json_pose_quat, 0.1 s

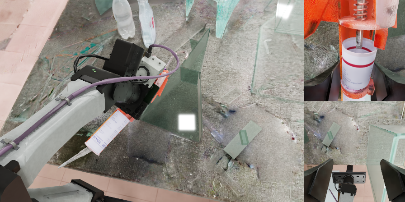R 277 -278 318, 48 -1 -87, -2 -100 0, 87. L 284 175 107, 44 -8 -89, -44 -89 -14, 51. Camera 0 3 709, 44 18 -88, 20 -97 -10
{"right": {"position": [0.277, -0.278, 0.318], "rotation": [0.001, 0.968, -0.009, 0.250], "gripper": 0.087}, "left": {"position": [0.284, 0.175, 0.107], "rotation": [0.016, -0.944, 0.239, -0.229], "gripper": 0.051}}

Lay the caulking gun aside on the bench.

{"left": {"position": [0.301, 0.212, 0.132], "rotation": [0.006, -0.959, 0.133, -0.249], "gripper": 0.020}}
